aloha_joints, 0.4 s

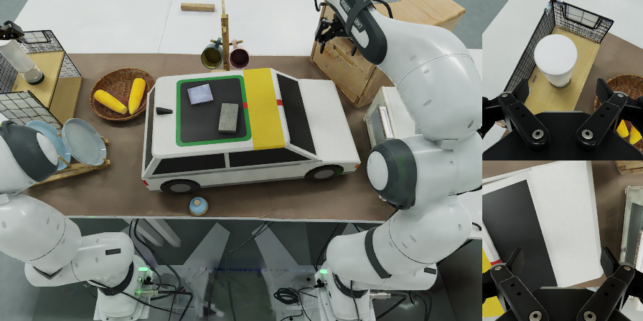R joints -10 7 16 -80 -1 85 12, 570 -310 361, -1 1 -100, -10 -100 -1, 87. L joints 9 5 18 -98 -4 136 2, 630 730 344, 48 28 -83, 49 -87 -1, 88. Camera -130 -46 979, 48 2 -88, 1 -100 -2
[0.163, 0.090, 0.323, -1.703, -0.069, 2.375, 0.033, 1.00, -0.183, 0.118, 0.286, -1.396, -0.009, 1.492, 0.215, 0.99]

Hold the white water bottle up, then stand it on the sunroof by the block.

[0.167, 0.105, 0.325, -1.680, -0.091, 2.381, 0.050, 1.00, -0.183, 0.118, 0.286, -1.396, -0.009, 1.492, 0.215, 1.00]
